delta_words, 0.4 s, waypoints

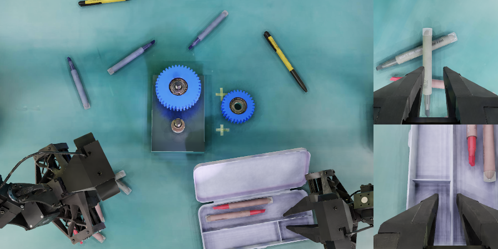R 209 787 -14, -67 73 -13, -18 1 98, 16. L -138 730 45, 38 91 17, 46 -3 -88, 16. Camera 804, 2 98 21, 100 -2 0

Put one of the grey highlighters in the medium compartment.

R right 1 down 3 away 3 tipright 1 close 1 L left 9 down 14 away 2 tipaway 2 tipleft 2 close 1
